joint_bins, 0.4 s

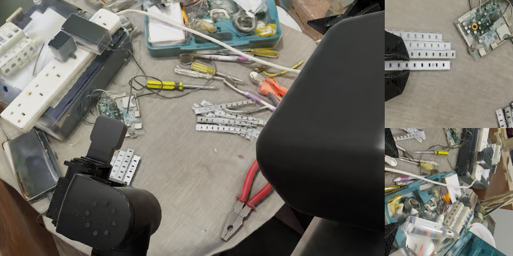R joints 34 -9 -60 -139 -5 43 73, 271 -451 181, 77 29 -57, 37 -93 3, 95. L joints -27 27 -54 -120 -43 82 -81, 374 56 25, 11 -32 -94, -95 -30 -1, 16. Camera 114 161 821, 25 -35 -90, -81 -59 0

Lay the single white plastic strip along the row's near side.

128 128 128 128 128 128 128 255 136 123 135 132 112 120 118 0
